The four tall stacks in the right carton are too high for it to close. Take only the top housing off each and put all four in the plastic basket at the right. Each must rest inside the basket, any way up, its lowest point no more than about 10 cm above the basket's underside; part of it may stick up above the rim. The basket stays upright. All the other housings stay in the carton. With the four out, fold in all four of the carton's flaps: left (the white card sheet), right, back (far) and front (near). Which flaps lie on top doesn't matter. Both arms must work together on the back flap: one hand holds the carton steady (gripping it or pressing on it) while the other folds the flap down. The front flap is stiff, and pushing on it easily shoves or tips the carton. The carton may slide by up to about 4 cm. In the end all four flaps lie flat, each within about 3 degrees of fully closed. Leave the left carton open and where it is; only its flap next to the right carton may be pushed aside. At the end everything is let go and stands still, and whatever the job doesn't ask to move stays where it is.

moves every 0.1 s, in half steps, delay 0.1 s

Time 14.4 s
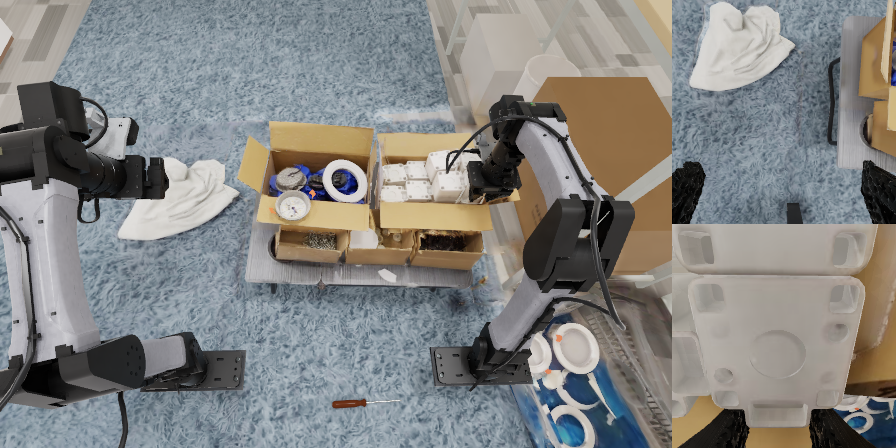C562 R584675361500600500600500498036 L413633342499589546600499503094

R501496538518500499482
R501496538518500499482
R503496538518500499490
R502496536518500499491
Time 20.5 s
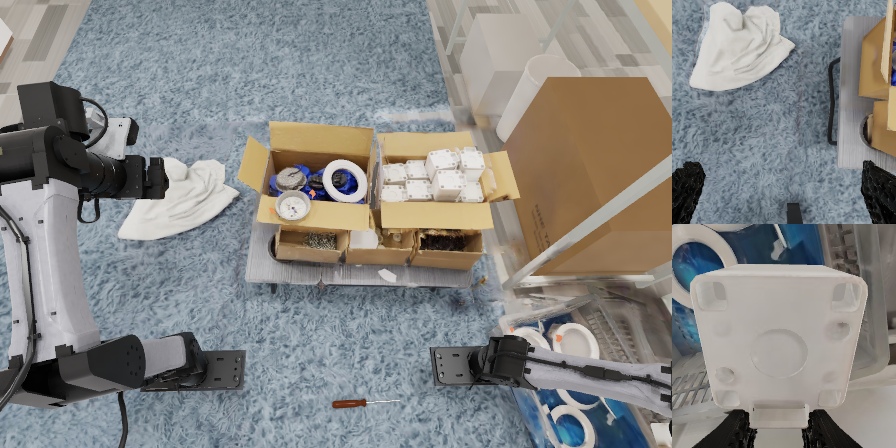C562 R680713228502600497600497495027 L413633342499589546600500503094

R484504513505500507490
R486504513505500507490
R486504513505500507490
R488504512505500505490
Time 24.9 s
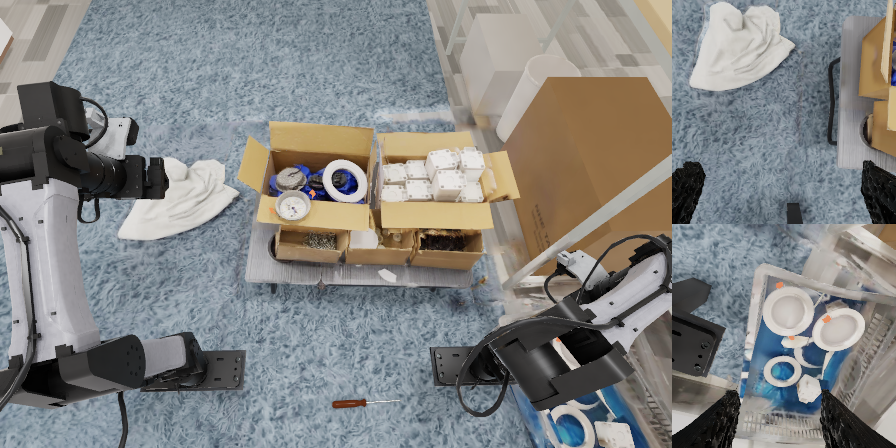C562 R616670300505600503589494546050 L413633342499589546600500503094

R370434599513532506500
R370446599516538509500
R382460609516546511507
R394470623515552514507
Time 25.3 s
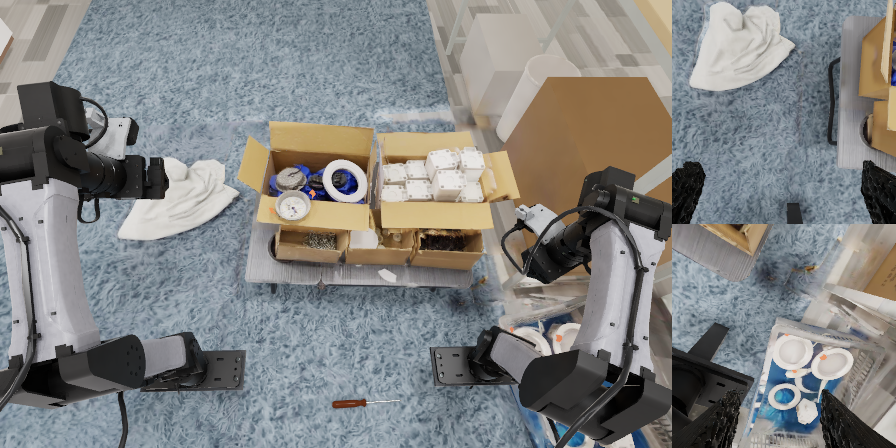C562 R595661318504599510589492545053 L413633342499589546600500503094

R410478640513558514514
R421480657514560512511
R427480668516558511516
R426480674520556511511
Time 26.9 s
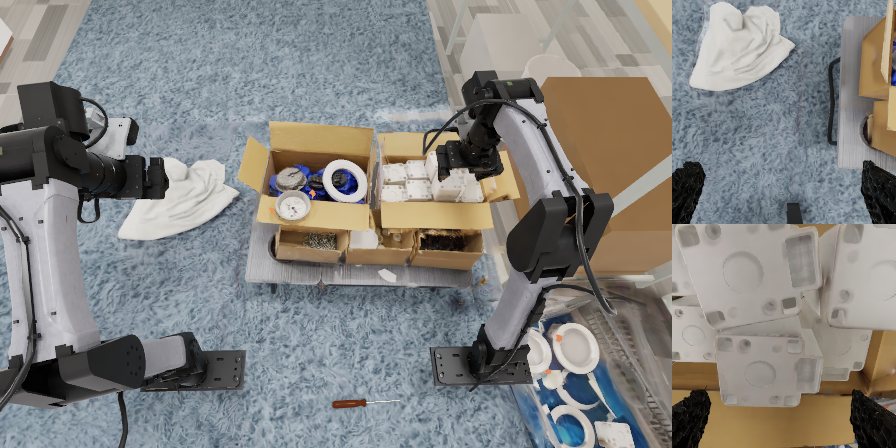C562 R571666370500600507600500502084 L413633342499589546600500503094

R489496506
R489496504
R489496504
R489496504
R489496506
R489496506
R489496504
R489496504
R489496504
R489496506
R489496506
R489496506
R491498504
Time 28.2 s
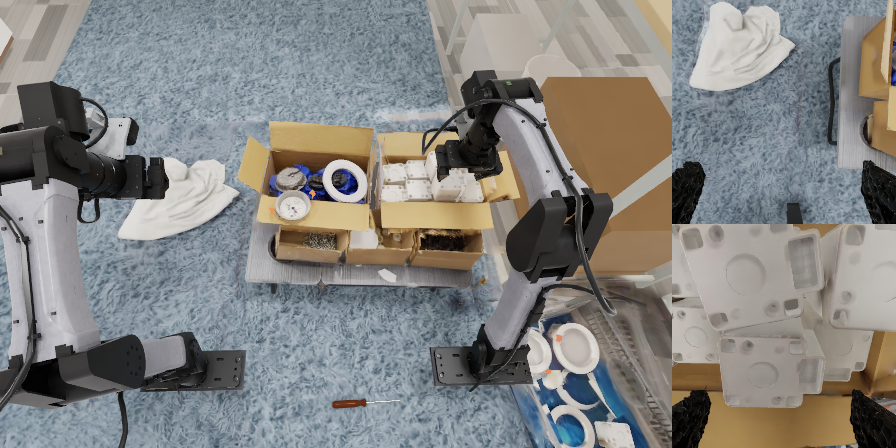C562 R571666370500600507600500502084 L413633342499589546600500503094

R492498503
R492498503
R492498503
R492498503
R492498503
R492498503
R497498505
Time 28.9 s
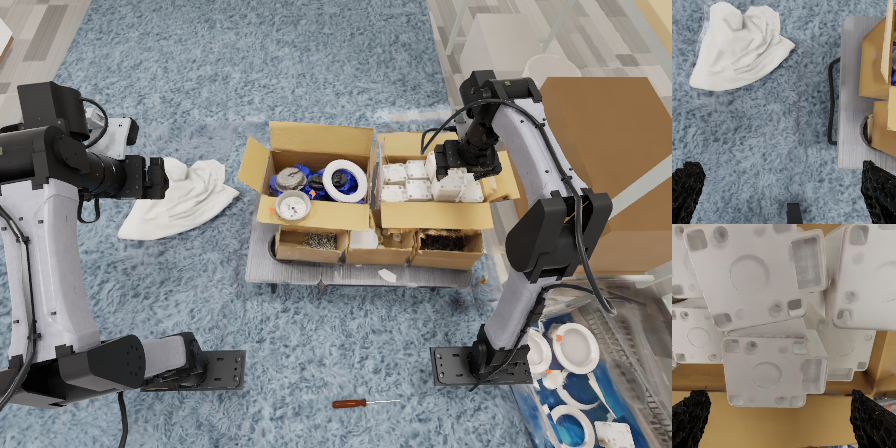C562 R570666370500600507600500501084 L413633342499589546600500503094

R499498504
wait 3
R494506503
R491510504498502502500
R491520504496502501500
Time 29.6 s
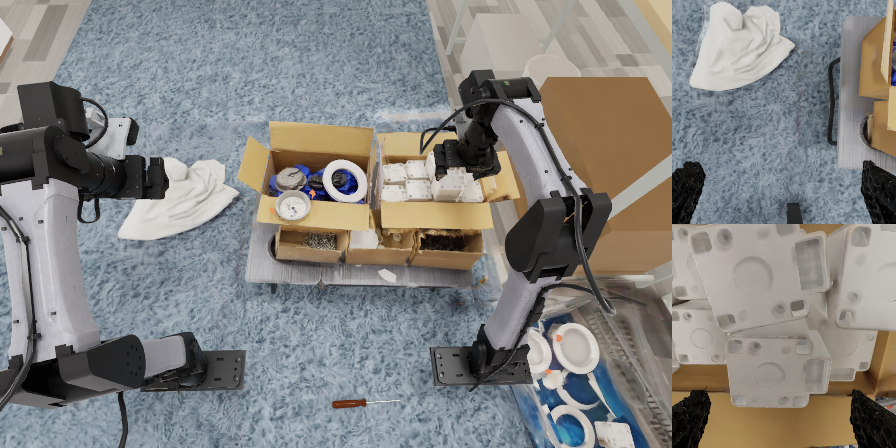C562 R569666370500600508600500501084 L413633342499589546600500503094

R493530505492502501500
R495544507488500500500
R497556507484500499500
R499542504488500500500
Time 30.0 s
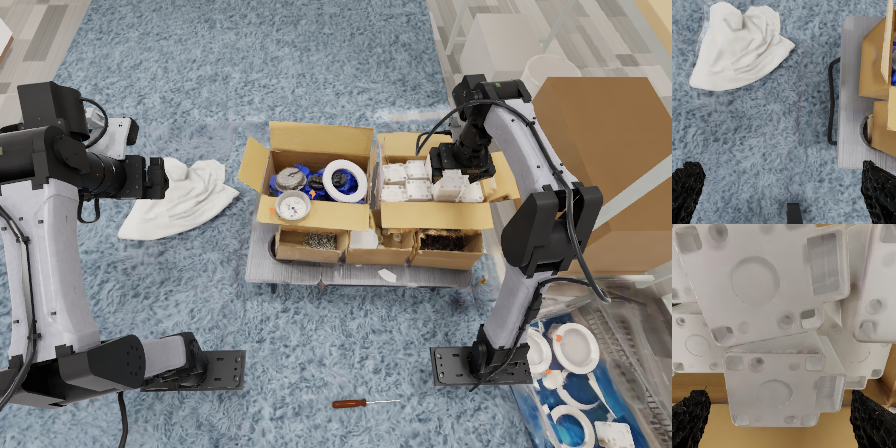C562 R569672371500600501600500500084 L413633342499589546600500503094

R499522504
R498500502502500500469
R498496502504500501469
R498496502504500501483
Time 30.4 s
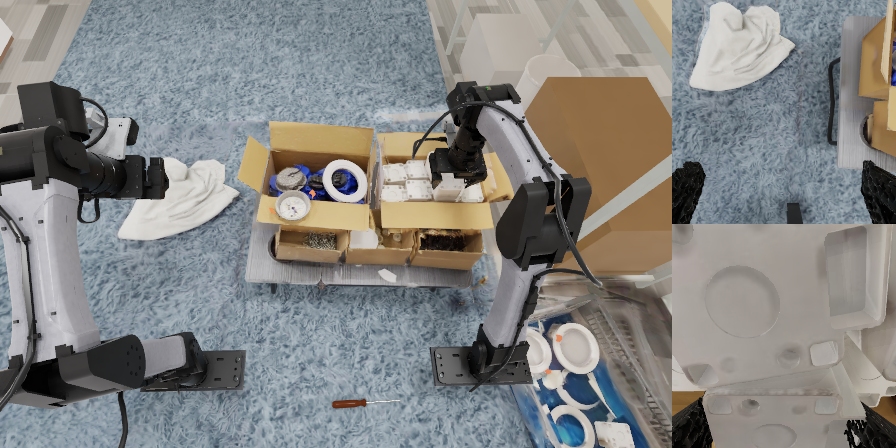C562 R569675371501600497600499500064 L413633342499589546600500503094

R498496502502500500490
R498496502502500500490
R498496502504500501490
R500470500511500502490
R500442500519500503490
R497408492531498504490
R494374487541498505490
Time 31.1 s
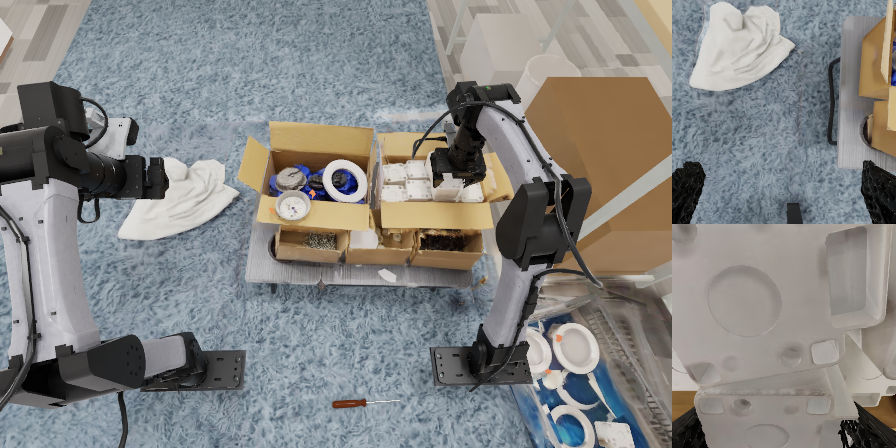C562 R569673371500600499600500500064 L413633342499589546600500503094

R504374434537496503490
R518400385527494501490
R548452349511486496490
R572486347505478493490
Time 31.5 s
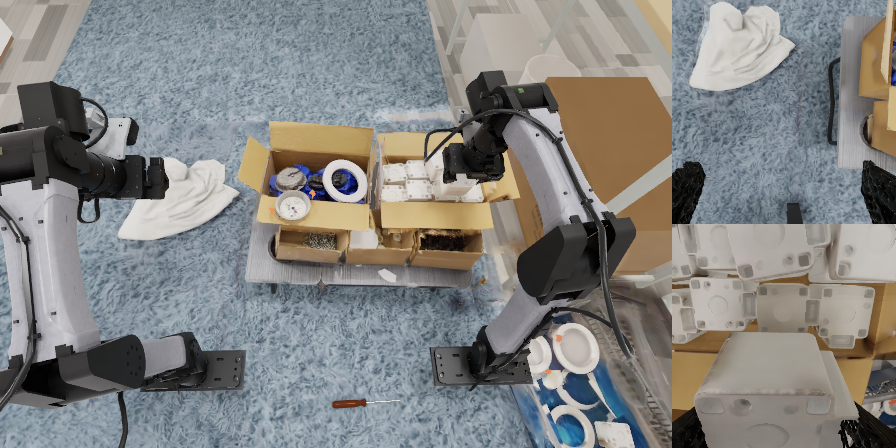C562 R570656356498599515600501502064 L413633342499589546600500503094

R587508352500470490490
R596514355500464488490
R596516355498460488490
R597518352496458487490
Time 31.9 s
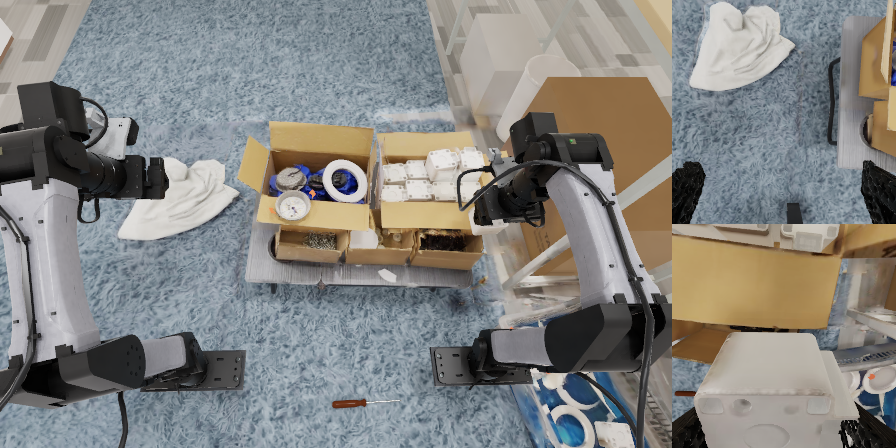C562 R585658333501599514599497511064 L413633342499589546600500503094

R604528355488462490490
R605536359482466493490
R603552363479468498490
R596562369480466502490
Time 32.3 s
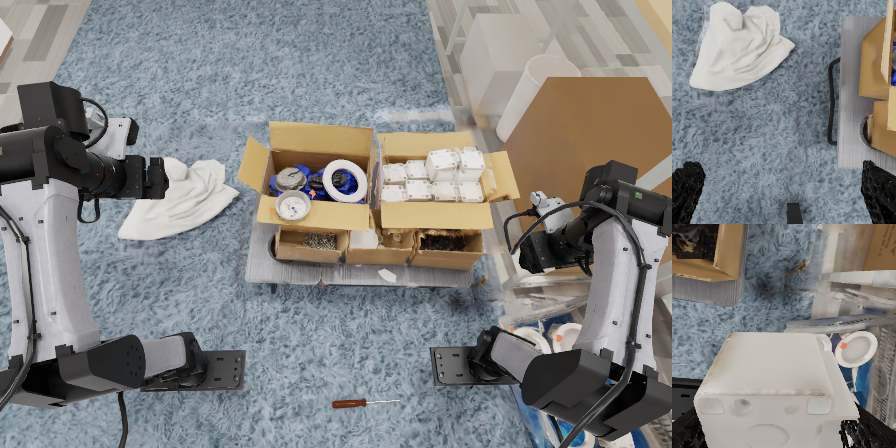C562 R605662311505600508599494514064 L413633342499589546600500503094

R587574374485468505490
R586580383491468506490
R587584387496476503490
R591588386500482500490
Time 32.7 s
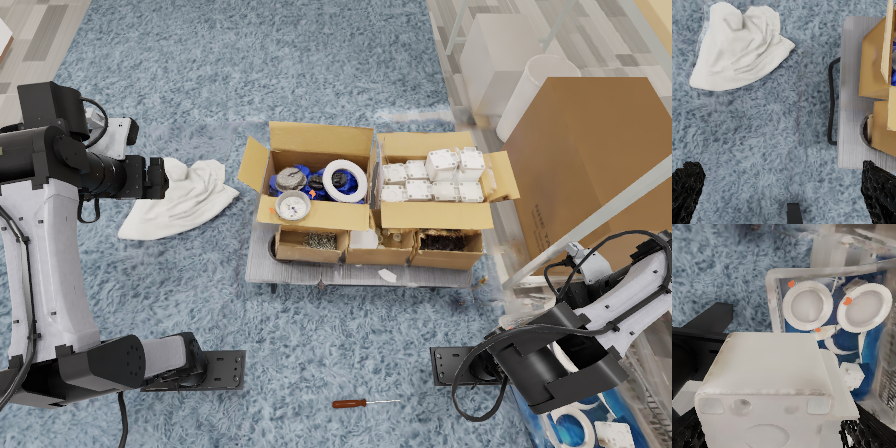C562 R619674289498600499599503513064 L413633342499589546600500503094

R588582378501496494490
R587578373501506492490
R586574367500514490490
R583574363498520490490
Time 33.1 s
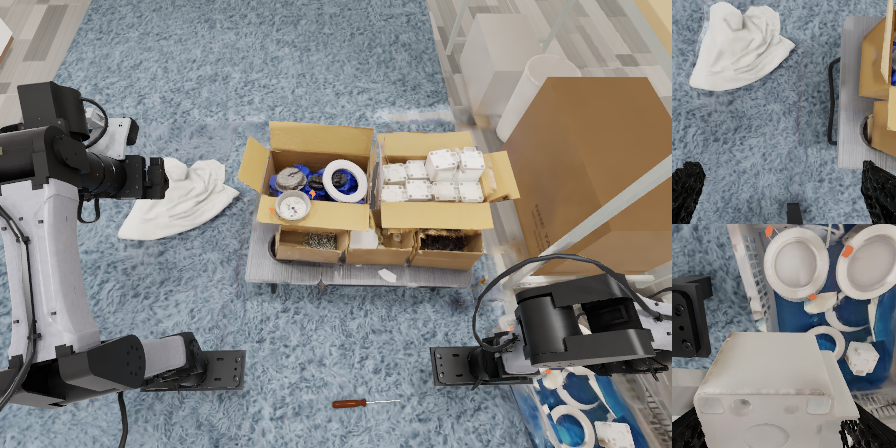C562 R632686268495600500600505500064 L413633342499589546600500503094

R583574361498524490490
R590568358496530487490
R590564366495524485490
R581564378493518485490
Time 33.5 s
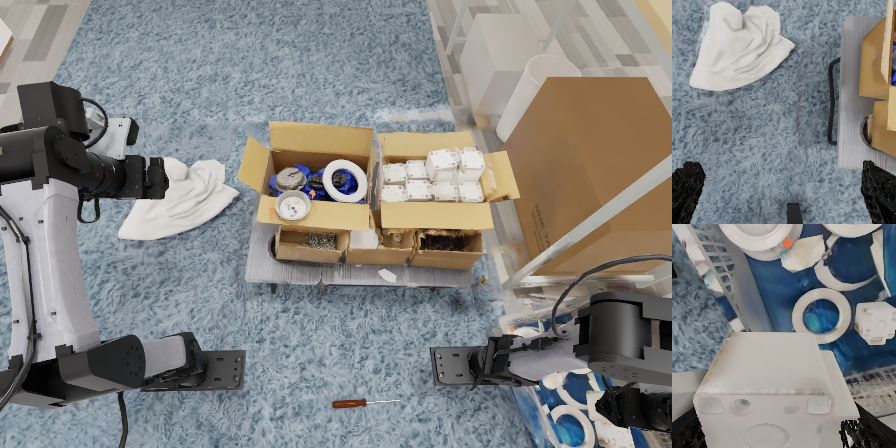C562 R643700246494600502598506479064 L413633342499589546600500503094

R564572403494506487490
R552580419496498489490
R533554447496494491490
R523526467496492491490
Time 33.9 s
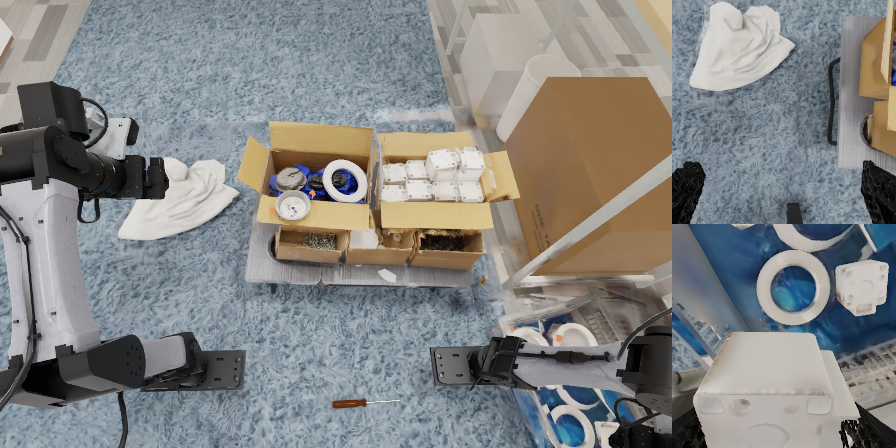C562 R650713234495600502596505474064 L413633342499589546600500503094

R517500483496492491490
R512494488497494492490
R508494490497496494490
R504494491499496496490
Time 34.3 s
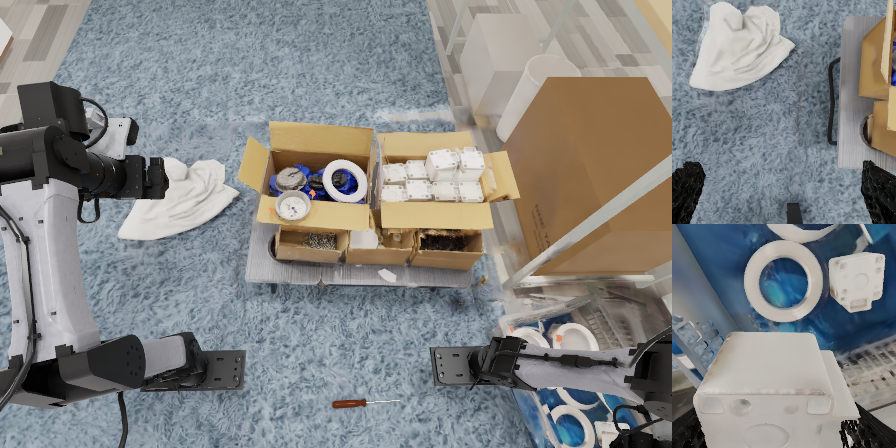C562 R651713233498600501597503475064 L413633342499589546600500503094

R505494493499496496490
R503494493499496496490
R501496494
R501496494
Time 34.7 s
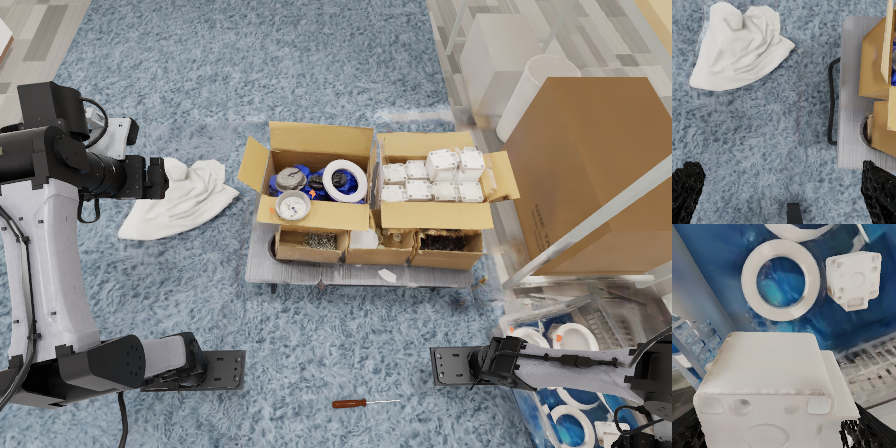C562 R652713232498600500597502475064 L413633342499589546600500503094

R501496494
R501496494
R501496494
R501496496
R501498496
R502496498
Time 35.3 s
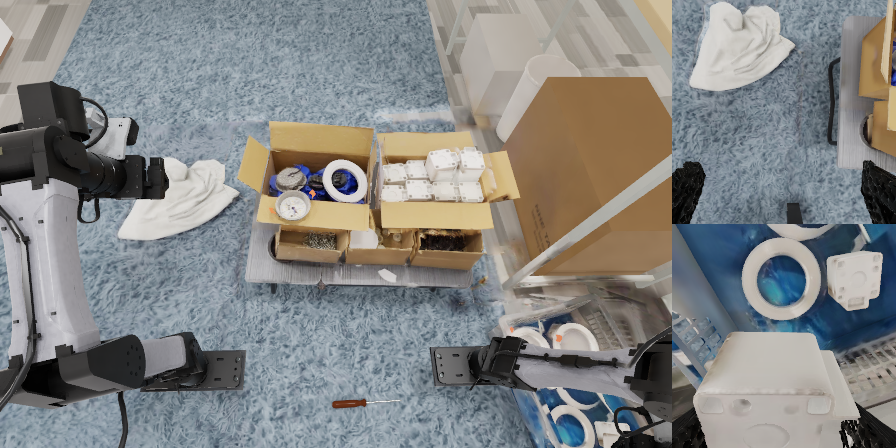C562 R651713232498600500597502477064 L413633342499589546600500503094

R502496500
hold
hold
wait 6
R500548500
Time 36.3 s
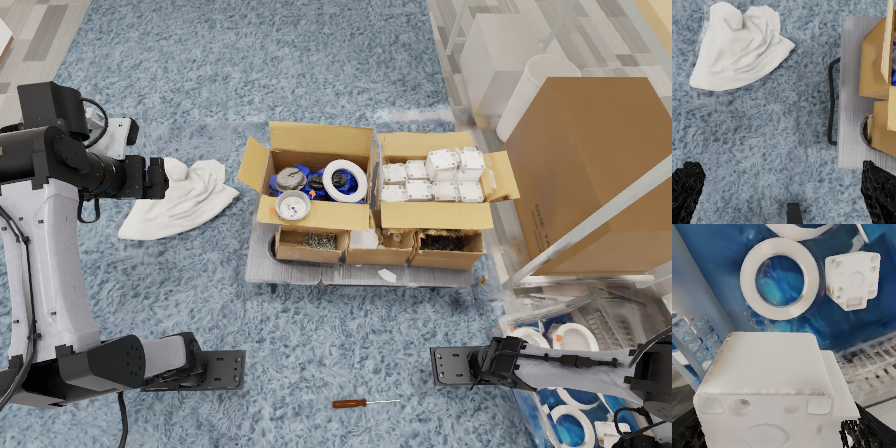C562 R652713232499600501597501477064 L413633342499589546600500503094

R500600500
R494646503
R489676506
R494668503
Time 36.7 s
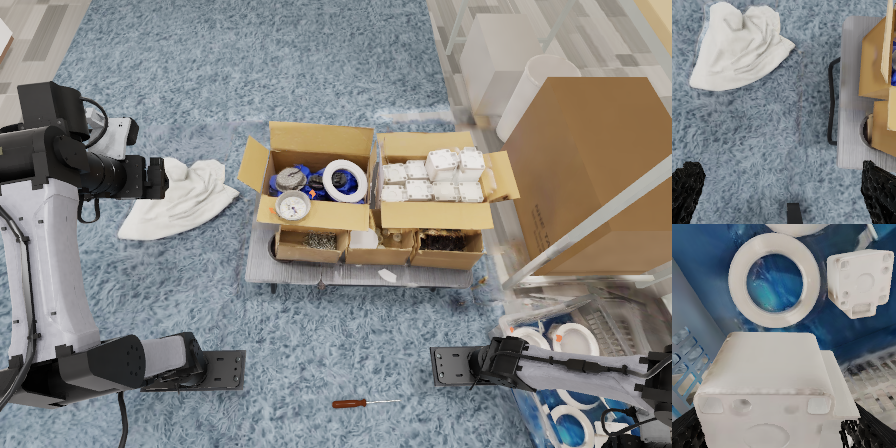C562 R651730232498600501597502477064 L413633342499589546600500503094

R506652497
R508616497497500494490
R504588499
R502552500
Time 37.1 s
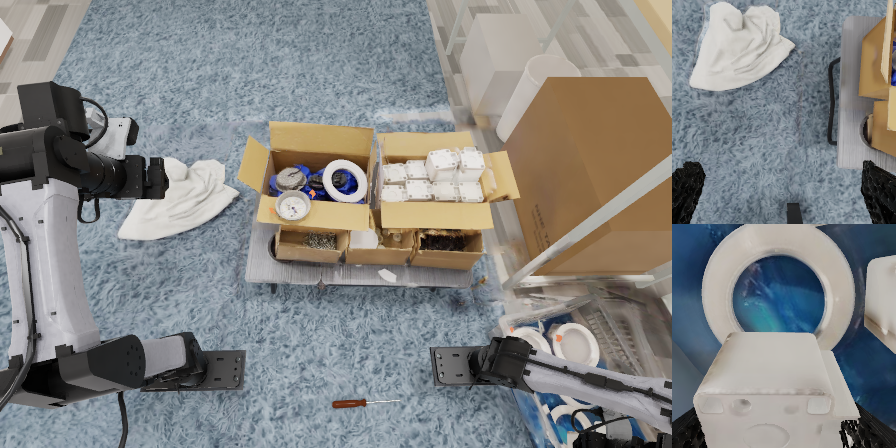C562 R651749232499600501597501477064 L413633342499589546600500503094

R500532502
R495522505500500502523
R489522508501500504523
R485522509503500506516
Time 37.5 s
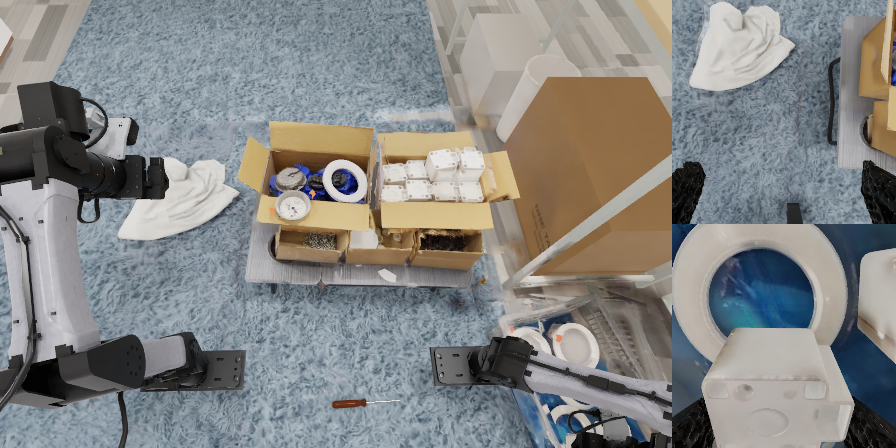C562 R653750230502600499597498477085 L413633342499589546600500503094

R486522511503500506500
R484522511503500508500
R484522511503500508500
R484460511503500508500
R482402511503500508500
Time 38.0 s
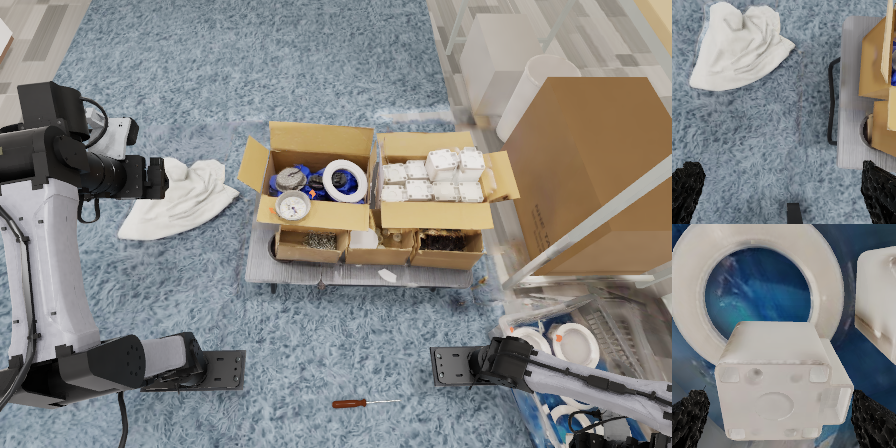C562 R654750230502600499597498477085 L413633342499589546600500503094

R482344513503500508500
R479314518503500508500
R452324549506494513500
R430344576510486521500
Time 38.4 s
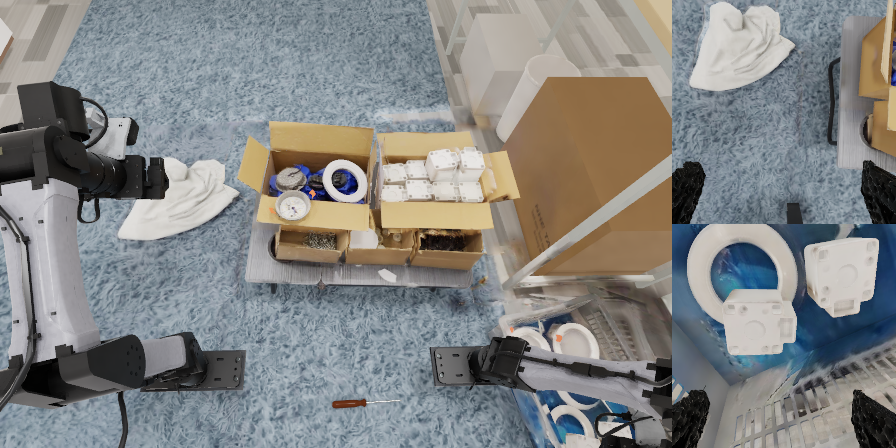C562 R657721229509599495597490478085 L413633342499589546600500503094

R409370612510466523500
R398392644509448525500
R382416666509438527500
R378430666507436527500
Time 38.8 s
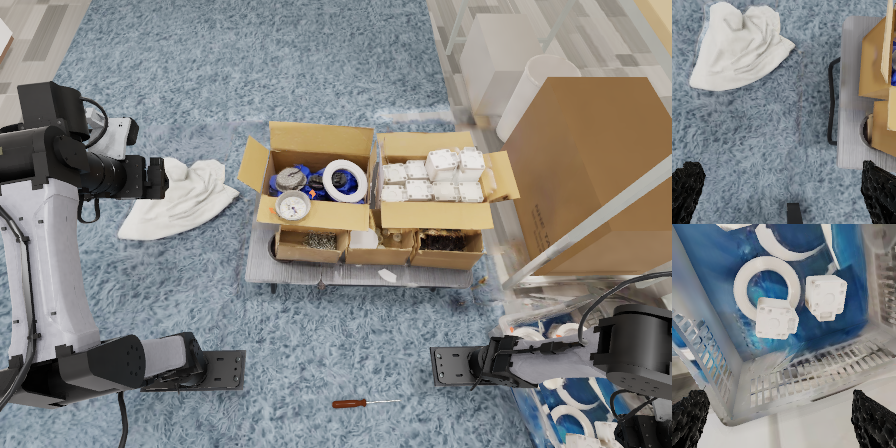C562 R649699246510599497599490499085 L413633342499589546600500503094

R376434659505438526500
R377434652502440524500
R374432647500440524500
R371434639496442525500
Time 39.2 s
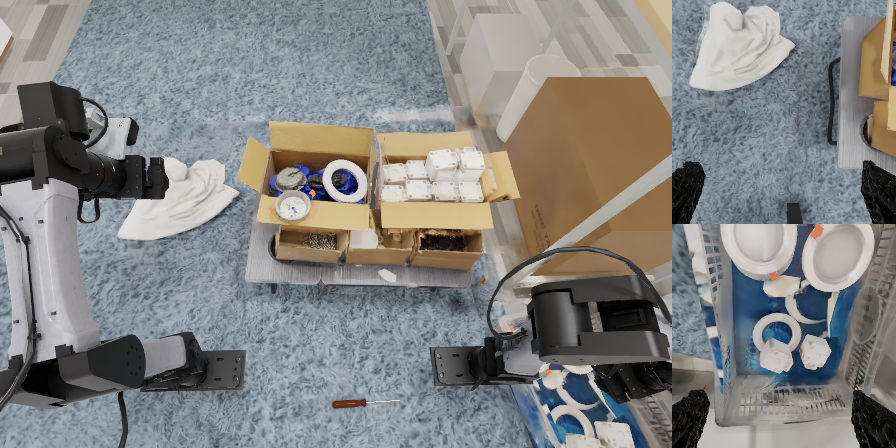C562 R637685273511599501592490537085 L413633342499589546600500503094

R370434621496442523500
R378426603495442515500
R386422588494440509500
R386426580493438507500
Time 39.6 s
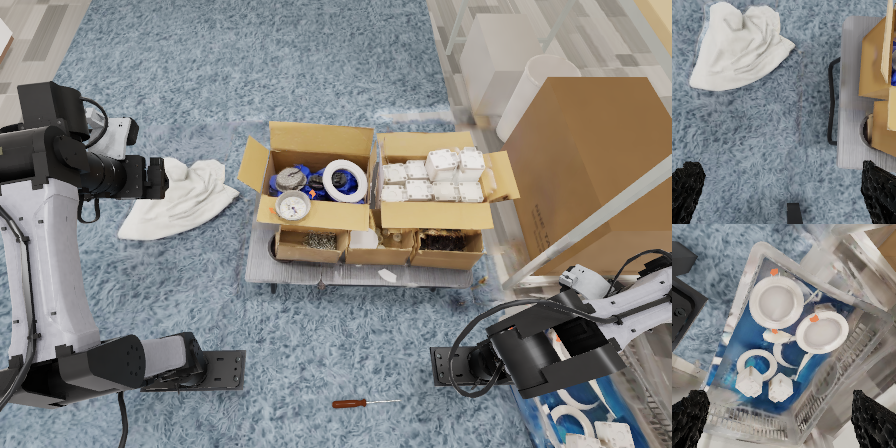C562 R621673296508600506570490571085 L413633342499589546600500503094

R387438569493438507500
R389448563495440505500
R393458562496440503500
R398464565500440500500
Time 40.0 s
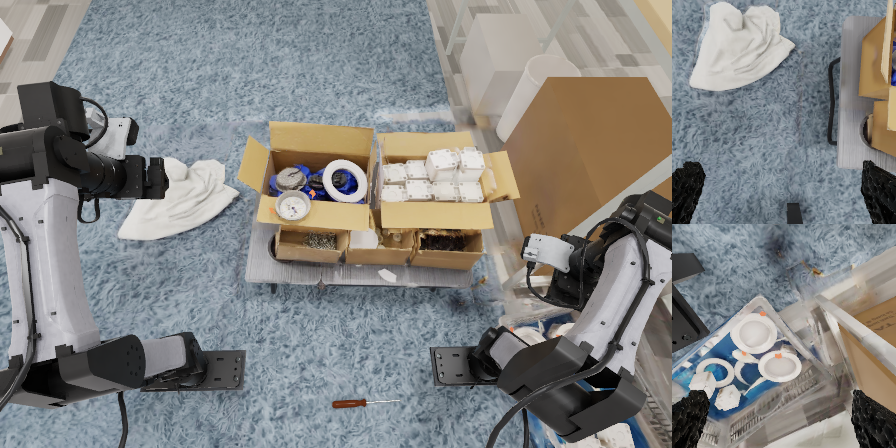C562 R604663311505599511533488594085 L413633342499589546600500503094

R403472583500446498500
R410480600500450498500
R421488626500466498496
R432492651502480498500
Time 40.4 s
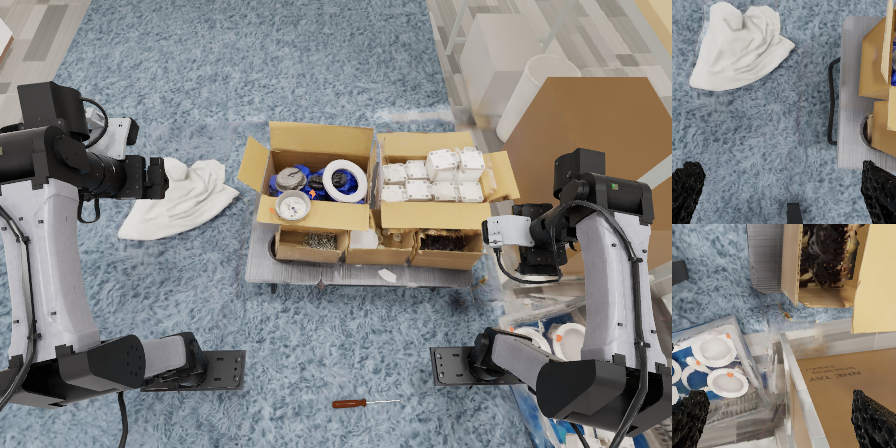C562 R588659326500599513498487599084 L413633342499589546600500503094

R439494670508488497494
R441494679509490496500
R441498679512490498495
R439500680509488496500
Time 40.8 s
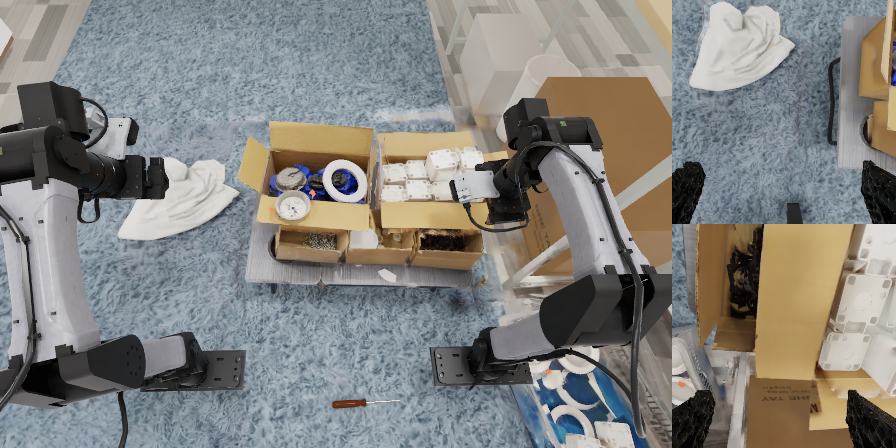C562 R577658353498599516487484598078 L413633342499589546600500503094

R442508671508488497495
R442514661504486497500
R461540613493492495500
R476562567481496493500
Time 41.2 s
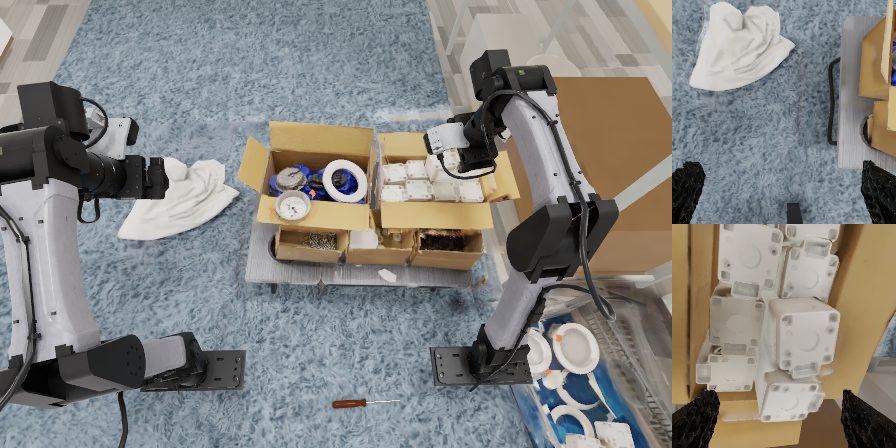C562 R568657384496597525480475595074 L413633342499589546600500503094

R490566514474498492500
R495554495477500494500
R495536485481500493500
R496526487487500494500
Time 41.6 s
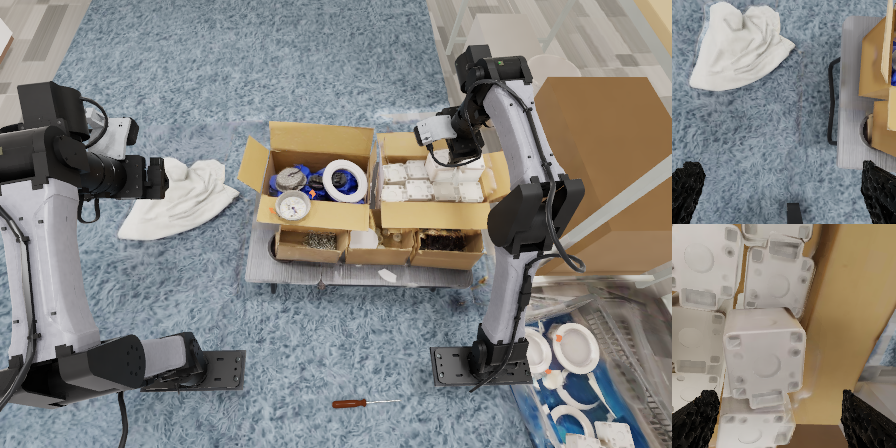C562 R567663387496598518479482596074 L413633342499589546600500503094

R496526491487500494500
R496528489487500494500
R496528489487500494500
R496526491489500494500
